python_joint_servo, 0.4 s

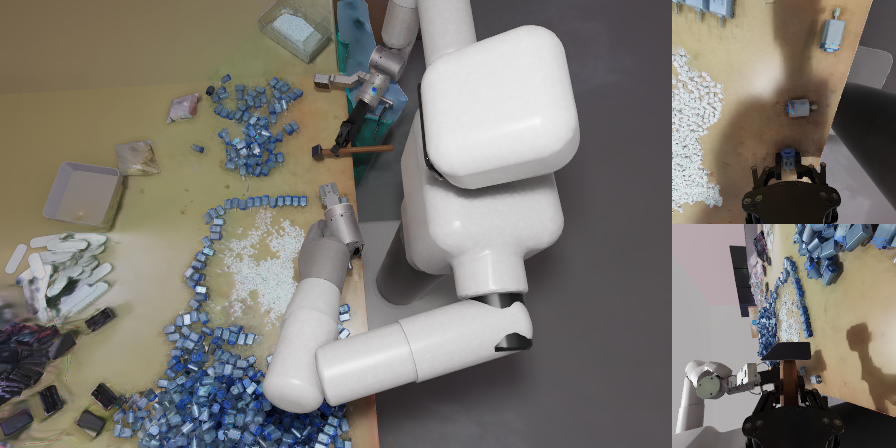R joints -3 93 -76 -111 127 -2 57, 197 -245 98, 58 78 -24, -14 -19 -97, 24. L joints -89 13 121 -115 -125 52 43, 206 22 17, 0 1 -100, -98 -19 -1, 19. Camera 239 270 1080, -2 -31 -95, -100 8 0
right.servo_j([-0.058, 1.619, -1.332, -1.935, 2.222, -0.039, 0.989])
right.gripper.move(0.024)
left.servo_j([-1.559, 0.222, 2.113, -2.011, -2.188, 0.903, 0.747])
left.gripper.move(0.019)

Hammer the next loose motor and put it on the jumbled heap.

right.gripper.move(0.008)
left.servo_j([-1.510, 0.581, 2.175, -2.282, -1.706, 0.612, 0.601])
left.gripper.move(0.005)
